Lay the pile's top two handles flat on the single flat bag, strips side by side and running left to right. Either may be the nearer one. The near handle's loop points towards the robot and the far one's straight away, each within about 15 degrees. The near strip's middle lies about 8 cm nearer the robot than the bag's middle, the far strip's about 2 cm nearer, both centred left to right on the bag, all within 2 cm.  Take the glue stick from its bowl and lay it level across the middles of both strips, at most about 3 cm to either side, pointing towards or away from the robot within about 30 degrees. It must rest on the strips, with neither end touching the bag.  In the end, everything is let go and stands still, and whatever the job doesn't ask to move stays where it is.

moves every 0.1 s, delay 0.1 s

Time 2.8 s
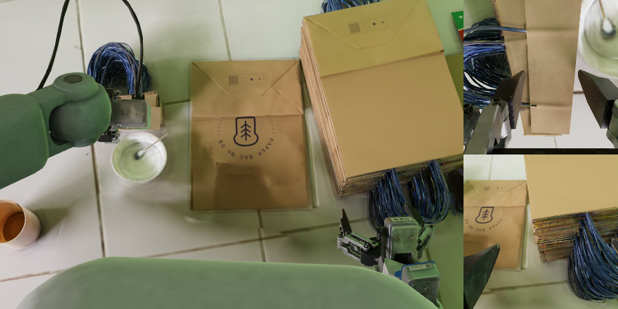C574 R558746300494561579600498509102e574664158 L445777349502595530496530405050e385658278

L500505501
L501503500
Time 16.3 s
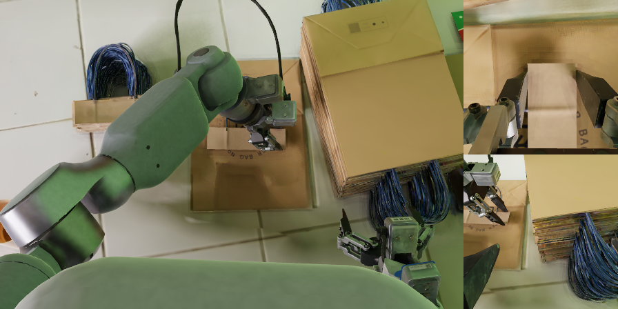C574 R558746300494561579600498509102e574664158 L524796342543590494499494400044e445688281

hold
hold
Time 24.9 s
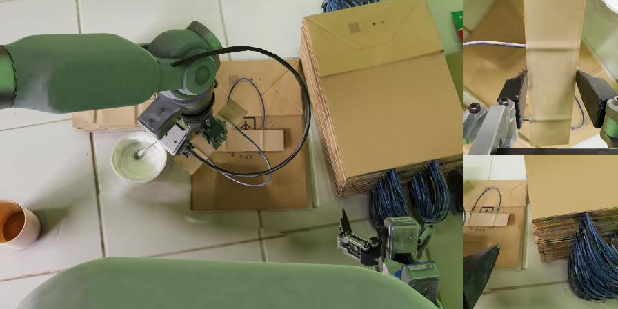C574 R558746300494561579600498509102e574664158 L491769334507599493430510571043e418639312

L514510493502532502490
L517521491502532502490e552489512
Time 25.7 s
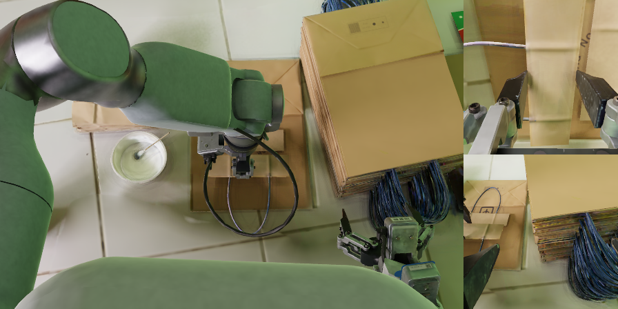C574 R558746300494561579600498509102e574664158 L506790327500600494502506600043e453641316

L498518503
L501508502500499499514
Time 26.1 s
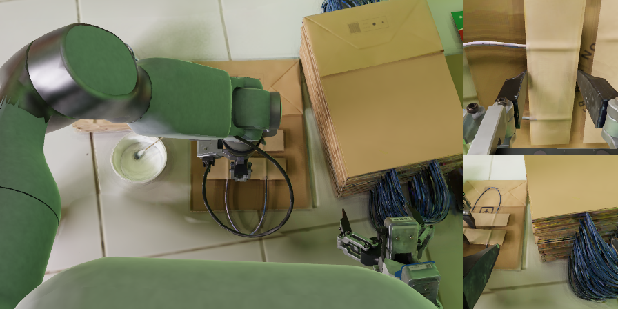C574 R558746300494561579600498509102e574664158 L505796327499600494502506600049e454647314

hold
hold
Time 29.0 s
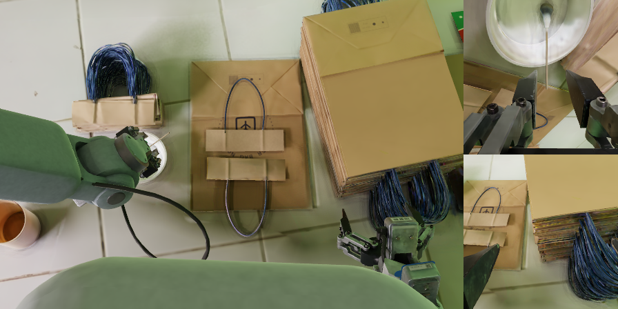C574 R558746300494561579600498509102e574664158 L462779336507592539443472577027e399640302

L515513515498499504500
L509514515
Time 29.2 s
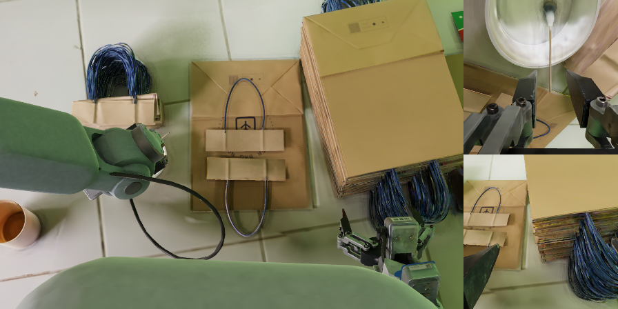C574 R558746300494561579600498509102e574664158 L465781339504593537444471577027e404642304

L502515508
L501512506
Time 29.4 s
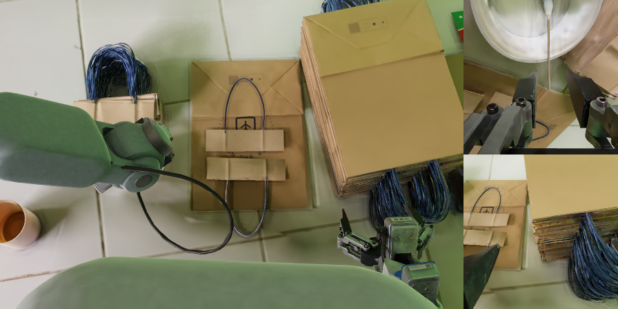C574 R558746300494561579600498509102e574664158 L466784341503593537444471577027e407644305

L501507503
L501504502
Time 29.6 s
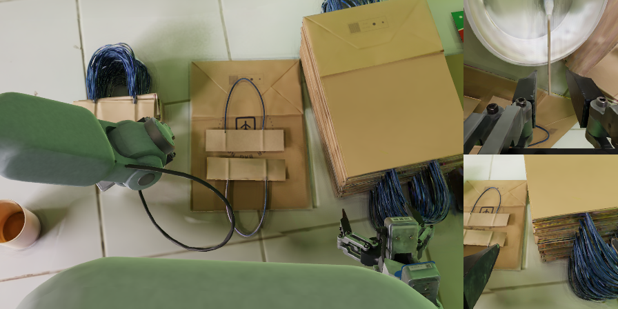C574 R558746300494561579600498509102e574664158 L466786342502593537443471577027e408645305

L502502500
L502501500
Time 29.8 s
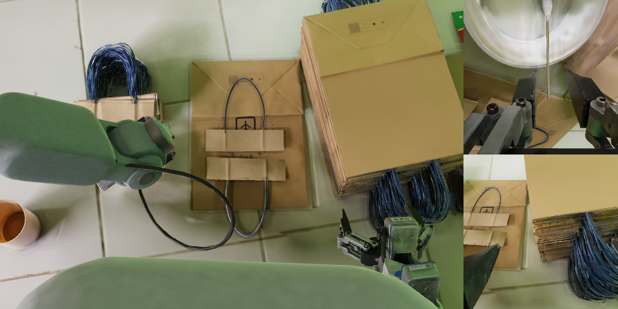C574 R558746300494561579600498509102e574664158 L466787342502593537443471577027e408646305

L501501500500500499473
L501501499500500499473
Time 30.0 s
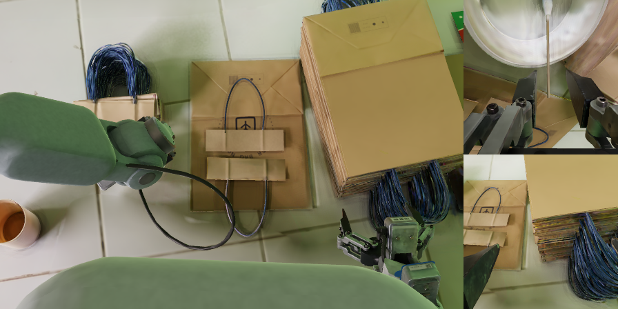C574 R558746300494561579600498509102e574664158 L467787343502593537443471577021e408646305

L501501499499500500484
hold
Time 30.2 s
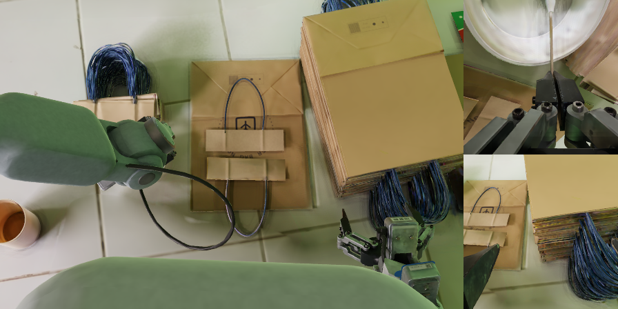C574 R558746300494561579600498509102e574664158 L467787342503593537443471577002e408646305

hold
hold
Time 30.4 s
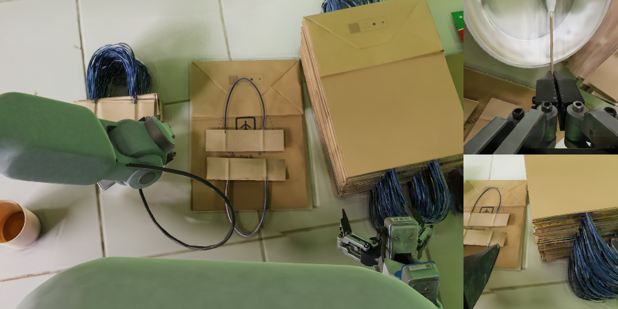C574 R558746300494561579600498509102e574664158 L467787342503593536443471577002e408646305

L501495500
L500490500
L501482500
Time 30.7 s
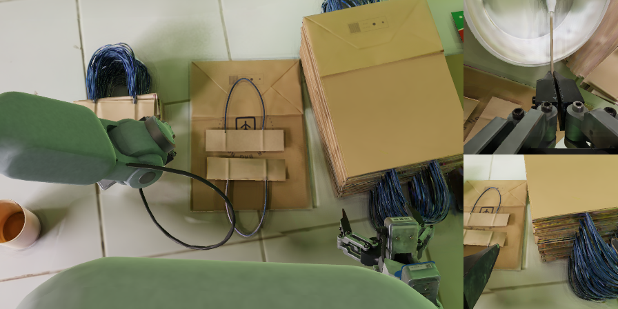C574 R558746300494561579600498509102e574664158 L467786342503593536443472577002e408645305

L500477500
L502484500
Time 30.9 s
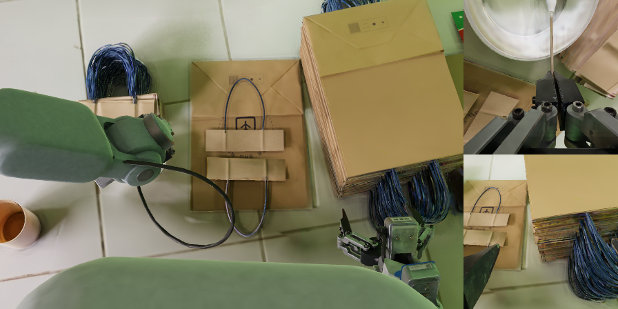C574 R558746300494561579600498509102e574664158 L466782342502593536443471577002e407643306

L502494499
L500499498
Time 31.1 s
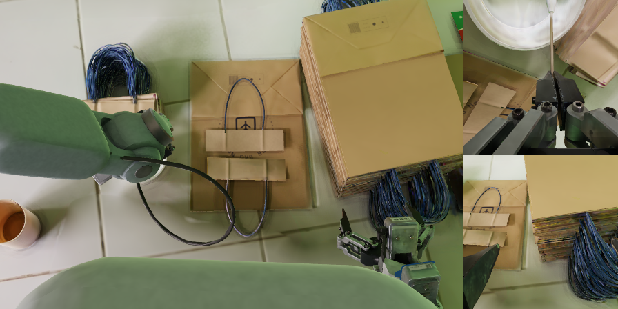C574 R558746300494561579600498509102e574664158 L467779343503593537443471577002e406641306

hold
hold
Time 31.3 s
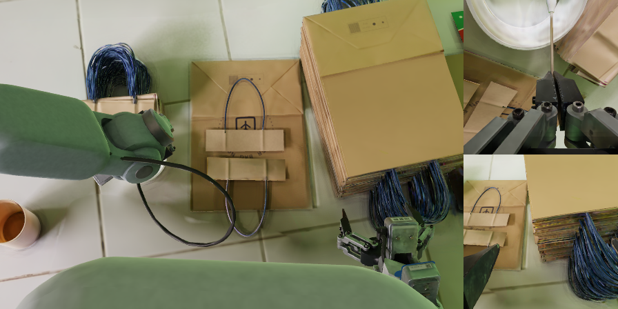C574 R558746300494561579600498509102e574664158 L467779342503593536443472577002e405641306

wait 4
L502492500499495501499
L504483500498491503499
L516481502494485501499
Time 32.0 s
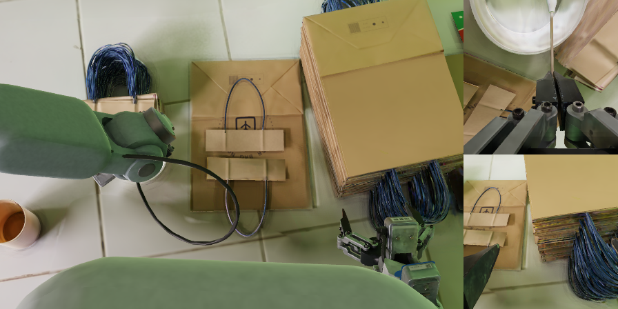C574 R558746300494561579600498509102e574664158 L466778342499594535440471575002e406641306

L524484502490480500499
L531493506488476498499
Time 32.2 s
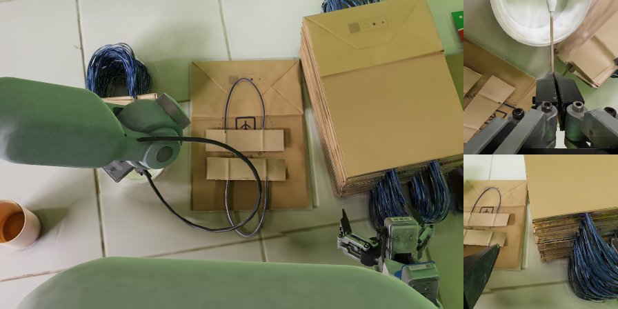C574 R558746300494561579600498509102e574664158 L469774341493596528431476568002e408641307

L533501507487474495499e532506512
L532505506486474493499e531505510
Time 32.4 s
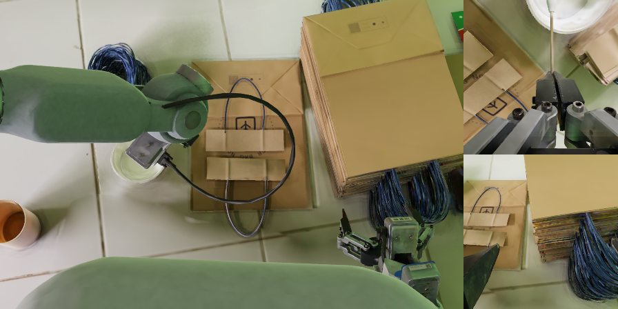C574 R558746300494561579600498509102e574664158 L476773340492598516419484556002e413642309

L530504510487474493499
L531505510487473491499
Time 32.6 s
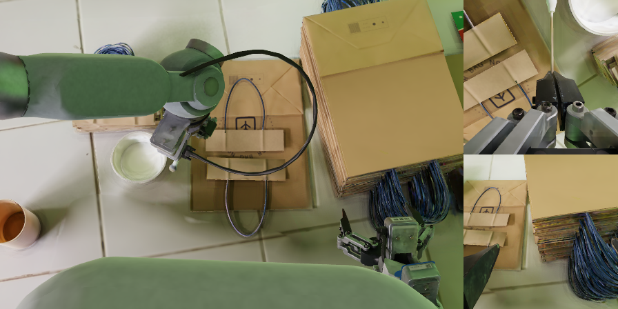C574 R558746300494561579600498509102e574664158 L483774341495600504409494541002e419644311

L532507507487474490499
L531511507487474489499
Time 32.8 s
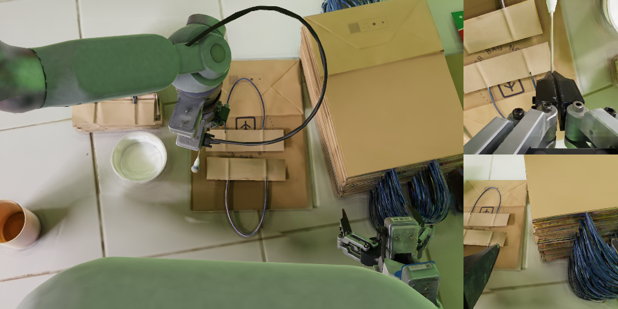C574 R558746300494561579600498509102e574664158 L490775341502600493403504523002e423647311

L533514507487475487499
L526525505487481489499
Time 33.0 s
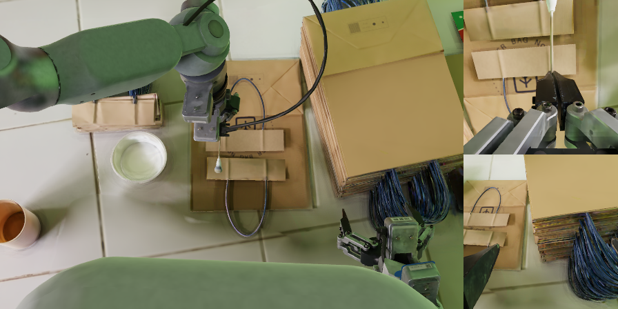C574 R558746300494561579600498509102e574664158 L497777342514598485401514505002e427651310

L521535504488486492499
L512536504492491496499
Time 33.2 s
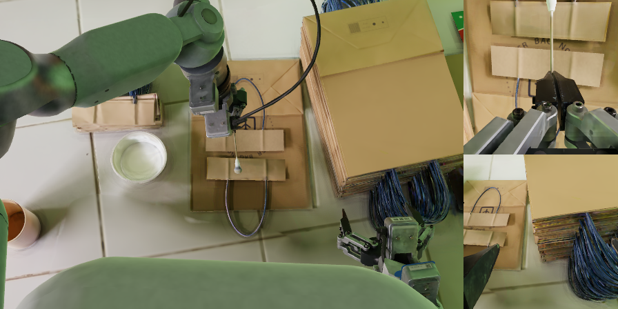C574 R558746300494561579600498509102e574664158 L503782342524594477403522492002e432657308

L502533505496495499499
L497524505499497500499
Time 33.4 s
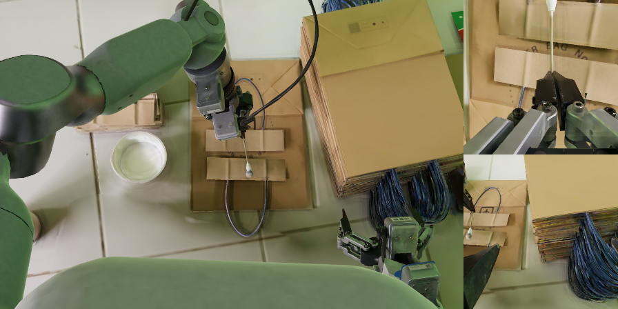C574 R558746300494561579600498509102e574664158 L507789342529592473404525485002e441662307

L491518505
L491509505500501502519e515493504
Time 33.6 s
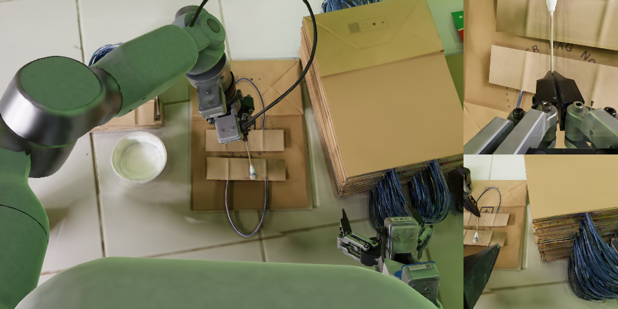C574 R558746300494561579600498509102e574664158 L507793342530592474405526483002e446661307

L493503504500501502519e508495503
L495501504500501502515
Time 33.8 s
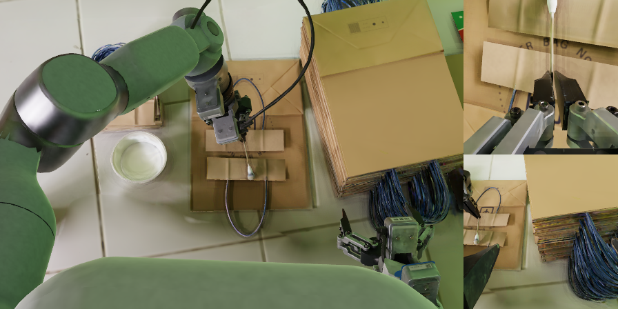C574 R558746300494561579600498509102e574664158 L506794342529592474405525483010e449660308

L499501502
hold
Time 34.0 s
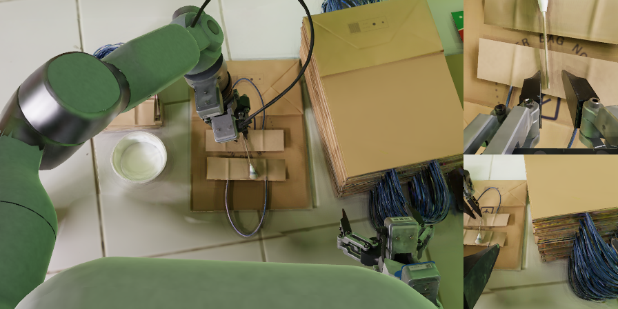C574 R558746300494561579600498509102e574664158 L506794343528592474404524483019e450659308

Le496503498
Le496503498
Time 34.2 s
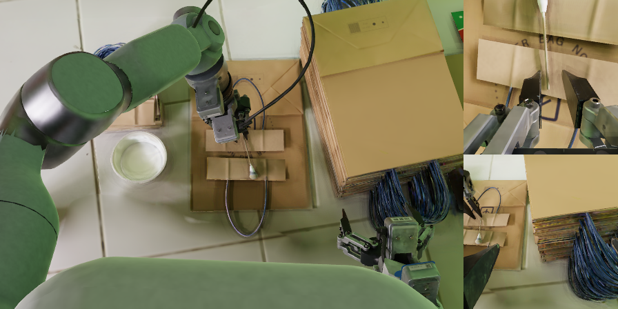C574 R558746300494561579600498509102e574664158 L505794343528593474404524483019e450659308

Le496503498
Le496503498
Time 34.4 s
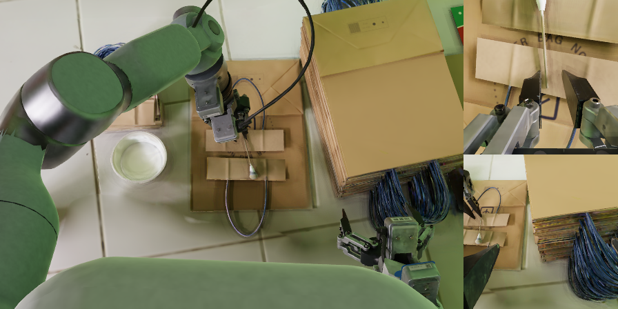C574 R558746300494561579600498509102e574664158 L505794343528593474404524483020e450659308

Le495503498
Le495503498
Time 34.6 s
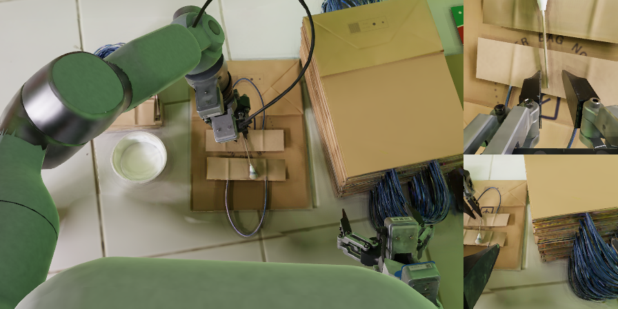C574 R558746300494561579600498509102e574664158 L505794343528593474404524483020e450659308

Le495503498
L500491500
L500483500
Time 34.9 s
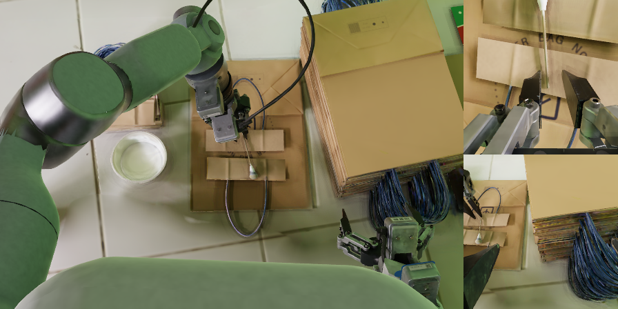C574 R558746300494561579600498509102e574664158 L506794343528593474404524483020e450659309

L499470497504499503510
L499461491508498507510
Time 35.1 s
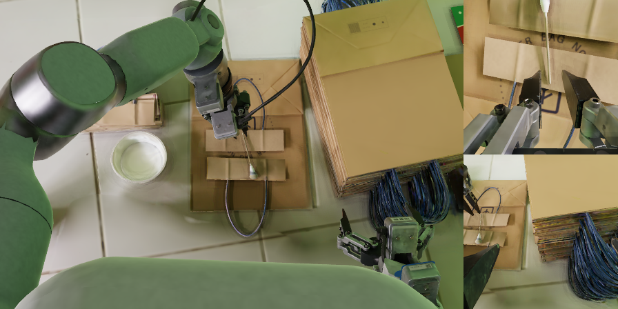C574 R558746300494561579600498509102e574664158 L504790344526593476404523483021e447654311

L504459478512500510527e462459513
L505466471515500513522e474471507
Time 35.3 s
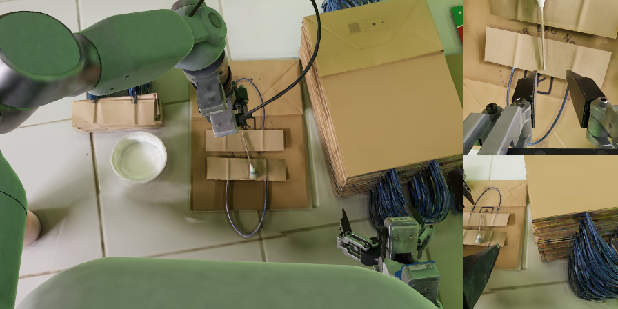C574 R558746300494561579600498509102e574664158 L502782345519597486403517482031e439645315

L509472467513500511528
L506476473511501510518
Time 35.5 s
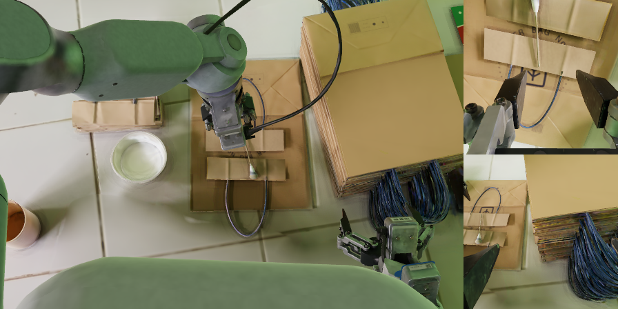C574 R558746300494561579600498509102e574664158 L502776340510599497402509481049e435639316

L501482482509501508518
L500487485507502507510e500501500
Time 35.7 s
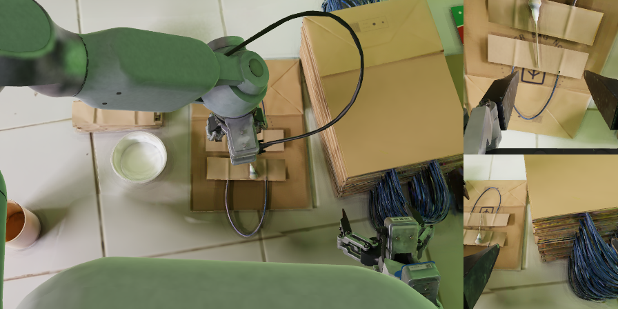C574 R558746300494561579600498509102e574664158 L503772337503600505402504481063e436636317

L500494491503501504506e497506498
L504499492
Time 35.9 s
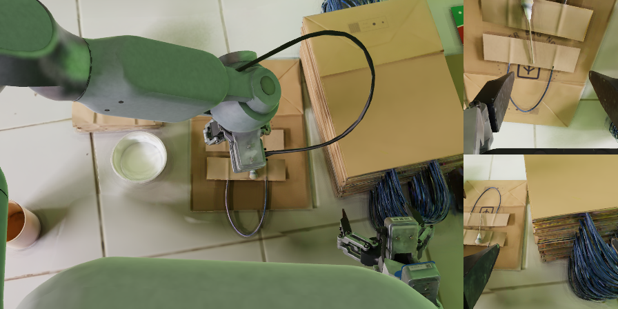C574 R558746300494561579600498509102e574664158 L503769335498599510401500483069e436636317

hold
hold
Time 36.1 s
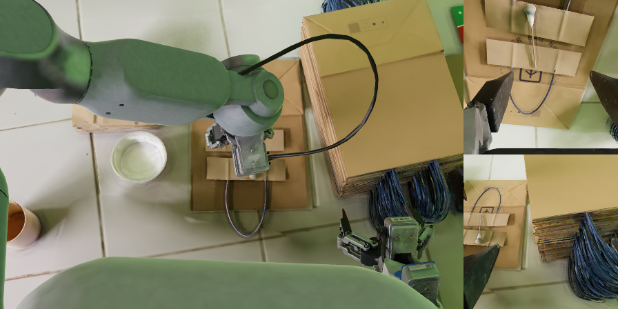C574 R558746300494561579600498509102e574664158 L503769334498599510401500483070e436637317

hold
hold
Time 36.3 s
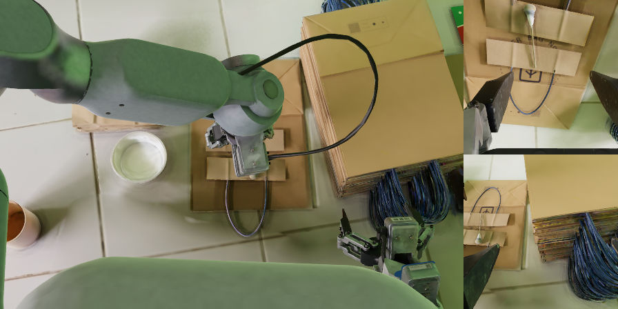C574 R558746300494561579600498509102e574664158 L503769334498599510401500483070e436637317

hold
hold
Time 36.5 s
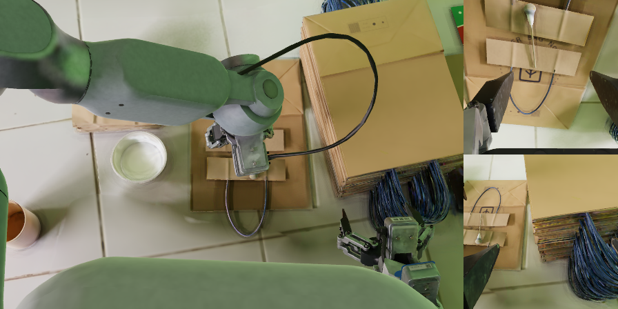C574 R558746300494561579600498509102e574664158 L503769334498599510401500483070e436637317

hold
hold
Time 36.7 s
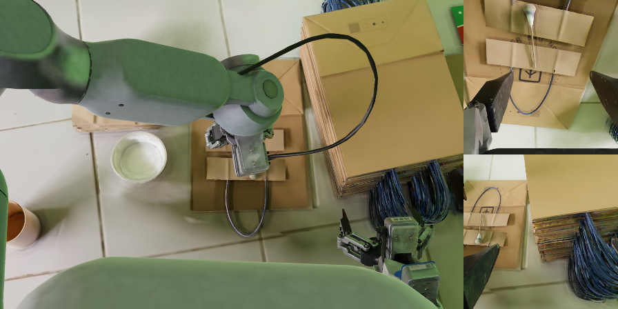C574 R558746300494561579600498509102e574664158 L503769334498599510401500483070e436637317

hold
hold
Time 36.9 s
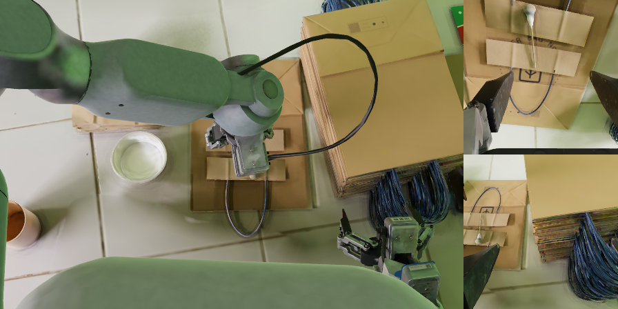C574 R558746300494561579600498509102e574664158 L503769334498600510401500483070e436637317

hold
hold
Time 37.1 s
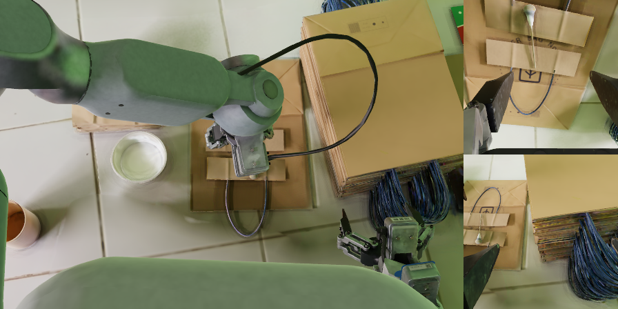C574 R558746300494561579600498509102e574664158 L503769334498600510401500483070e436637317

done
